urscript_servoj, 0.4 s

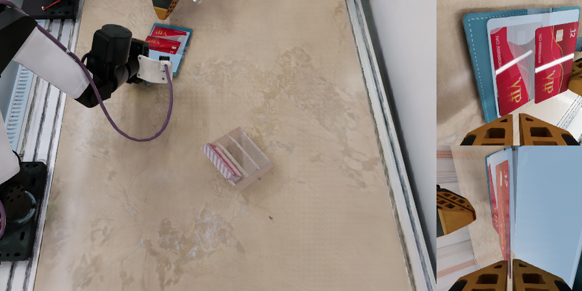R joints 54 110 37 42 -15 81, 226 77 36, 28 82 -50, -17 -47 -87, 1. L joints -3 109 63 -57 40 18, 266 182 42, -22 -62 -75, -22 -72 66, 0. Camera 382 -537 753, 2 44 -90, 100 -3 1
servoj([0.9393, 1.9219, 0.6431, 0.7402, -0.2638, 1.4214]) # right
rq_move(252) # right
servoj([-0.0597, 1.9068, 1.1046, -0.9988, 0.6933, 0.3078]) # left
rq_move(255) # left

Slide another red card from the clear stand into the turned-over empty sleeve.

rq_move(255) # right
servoj([-0.1065, 1.9192, 1.1322, -0.9416, 0.7284, 0.2320]) # left
